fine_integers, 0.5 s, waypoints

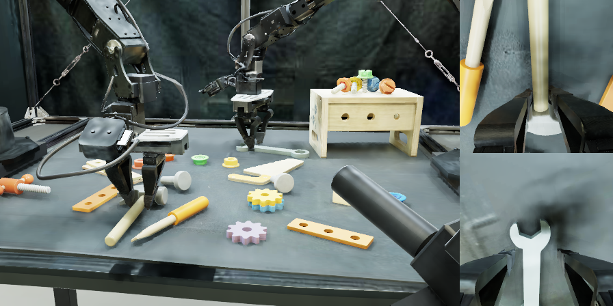R 213 -44 19, 1 1 -100, 95 -30 1, 47. L -158 96 19, 0 0 -100, 2 100 0, 14. Camera -755 -118 270, 95 13 -27, 13 -99 0
21346,-4357,1920,-25280,-18568,-260,4655,-15767,9571,1871,379,31371,11,1438

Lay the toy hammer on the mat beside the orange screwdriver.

20990,-4908,1183,-25347,-18645,26,4690,-15748,9577,1873,389,31354,14,0
